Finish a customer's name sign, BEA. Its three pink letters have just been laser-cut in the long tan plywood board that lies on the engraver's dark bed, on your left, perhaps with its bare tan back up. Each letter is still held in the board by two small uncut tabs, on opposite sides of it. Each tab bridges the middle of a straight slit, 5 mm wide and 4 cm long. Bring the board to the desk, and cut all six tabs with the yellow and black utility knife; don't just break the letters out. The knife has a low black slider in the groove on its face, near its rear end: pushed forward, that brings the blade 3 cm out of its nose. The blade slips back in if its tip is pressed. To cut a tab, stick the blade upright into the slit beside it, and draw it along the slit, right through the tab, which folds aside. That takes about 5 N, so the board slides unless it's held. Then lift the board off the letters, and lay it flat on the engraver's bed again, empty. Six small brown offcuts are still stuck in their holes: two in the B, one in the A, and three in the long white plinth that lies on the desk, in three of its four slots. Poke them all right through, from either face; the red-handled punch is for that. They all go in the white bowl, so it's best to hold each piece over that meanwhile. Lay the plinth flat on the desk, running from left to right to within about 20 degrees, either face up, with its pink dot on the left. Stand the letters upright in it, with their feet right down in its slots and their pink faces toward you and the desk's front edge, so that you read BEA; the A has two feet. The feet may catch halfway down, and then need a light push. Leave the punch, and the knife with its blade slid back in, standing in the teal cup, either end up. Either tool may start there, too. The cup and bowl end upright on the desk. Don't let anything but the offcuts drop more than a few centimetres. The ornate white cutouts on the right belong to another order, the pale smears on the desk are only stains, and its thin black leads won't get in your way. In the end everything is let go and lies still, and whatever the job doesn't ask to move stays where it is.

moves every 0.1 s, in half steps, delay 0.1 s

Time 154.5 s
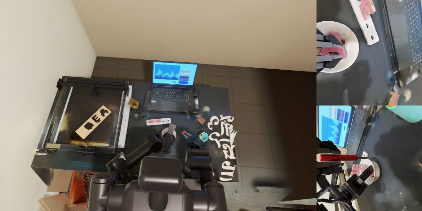C565 R548794333456563564419502442016e577771220 L529832340519584551594500465016e449769271

L496500504e487492521
L494500508
hold
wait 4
L498500504500500500505
L498500506500500500505
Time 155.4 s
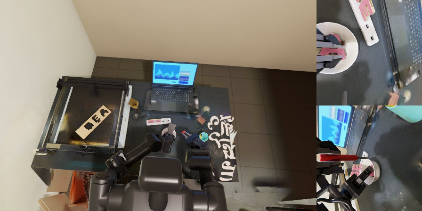C565 R548794333456563564419502442016e577771220 L528832341519584551594500466017e447768273

L498500504
L498502502e491492516
L500504500e489490521
L496504504
L498504502
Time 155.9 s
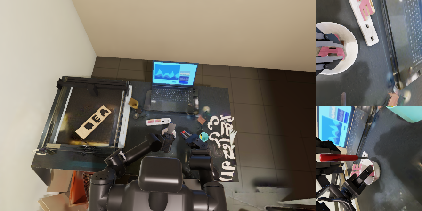C565 R548794333456563564419502442016e577771220 L528832341519584551594500466020e446767276

L498504502
L498504500
L498504500e493492516
L500504500e493492516
L496502504
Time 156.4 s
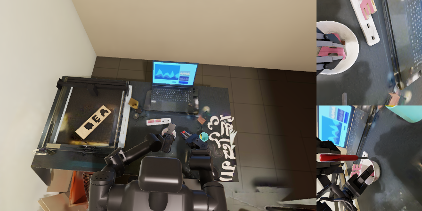C565 R548794333456563564419502442016e577771220 L529833341519584551594499466020e445767277

hold
hold
hold
L498502502500500500479
L498502500500500500479
L498502500500500500490
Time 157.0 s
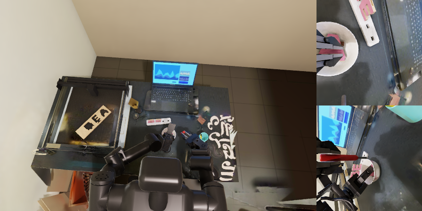C565 R548794333456563564419502442016e577771220 L528833342519584551594500466010e445766278

L498502500500500500490
L498500500500500500490e495492514
Le493490516
L498496502
L500492500
L500484500
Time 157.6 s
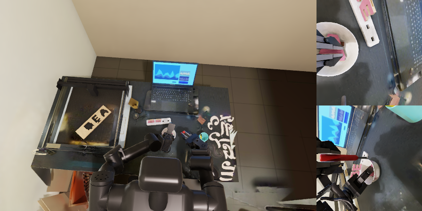C565 R548794333456563564419502442016e577771220 L528833342519584551594500466010e444765280

L502478500
L502484502
L502492502e497494510
Le496494508
L500496502
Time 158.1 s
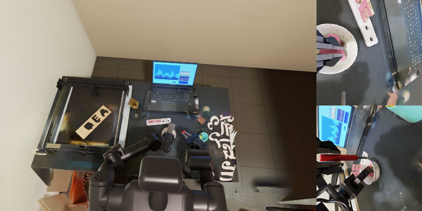C565 R548794333456563564419502442016e577771220 L528830342519584551594500466010e443764281

hold
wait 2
L502490500
L500480500
L500466500
L500456502
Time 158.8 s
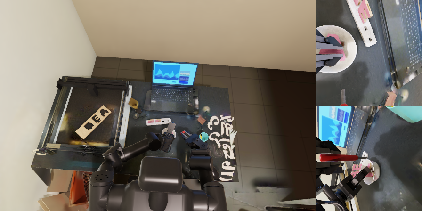C565 R548794333456563564419502442016e577771220 L528827341518584551594500466010e442764281

L500454494
L497456486
L497470482
L497482482e486496505
L497492488e490494506
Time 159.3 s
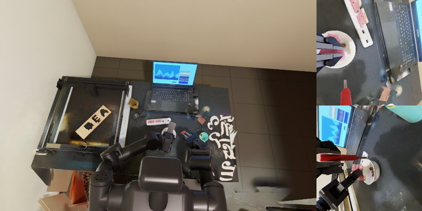C565 R548794333456563564419502442016e577771220 L527818338519584551594500466010e439764282

L500496500
hold
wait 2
R522484509498502500490 L493496472
R545468518496502498490 L485494447
R582442534496502494490 L479514405502500498490
